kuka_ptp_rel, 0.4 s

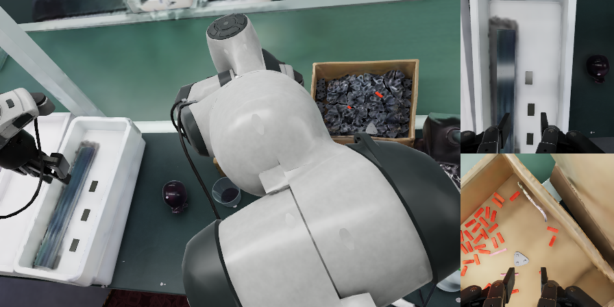R joints 31 42 -6 -93 6 134 61, 625 -12 55, 0 -1 -100, -64 -77 1, 35. L joints 37 -14 -28 -144 -8 131 18, 436 376 219, 0 0 -100, -5 -100 0, 40. Camera 153 -195 866, 45 28 -85, 13 -96 -25

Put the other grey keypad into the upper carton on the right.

R: PTP_REL {A1 0.03, A2 1.47, A3 0.05, A4 0.78, A5 -0.09, A6 0.29, A7 -0.14}
R: GRIP(35.7)
L: GRIP(39.8)
